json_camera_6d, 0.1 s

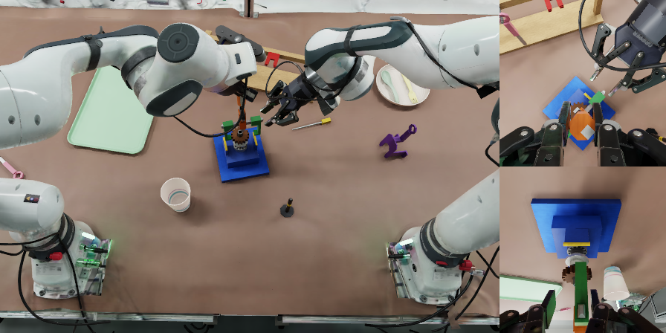R 50 -145 1064, -70 46 55, 25 87 -42, 41. L -19 -190 928, 28 3 96, 82 52 -26, 22. Camera 1100, 2 -44 -90
{"right": {"position": [0.050, -0.145, 1.064], "rotation": [0.671, 0.156, 0.725, 0.247, 0.875, -0.417], "gripper": 0.041}, "left": {"position": [-0.019, -0.190, 0.928], "rotation": [0.505, -0.854, -0.121, 0.816, 0.519, -0.255], "gripper": 0.022}}

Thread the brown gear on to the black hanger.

{"right": {"position": [0.050, -0.145, 1.064], "rotation": [0.671, 0.156, 0.725, 0.247, 0.875, -0.417], "gripper": 0.041}, "left": {"position": [-0.023, -0.195, 0.923], "rotation": [0.500, -0.857, -0.126, 0.824, 0.516, -0.234], "gripper": 0.000}}
